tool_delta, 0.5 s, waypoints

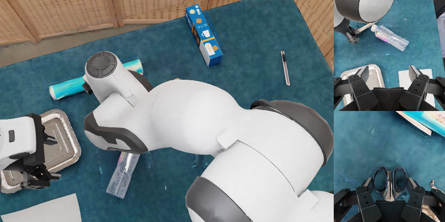R -141 960 339, 0 100 2, 70 -2 71, 60. L -256 735 147, 33 94 6, 21 -1 -98, 71. Camera 995, 0 94 34, 100 0 0

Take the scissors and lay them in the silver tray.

R485493432501498519460 L502478519501513500492
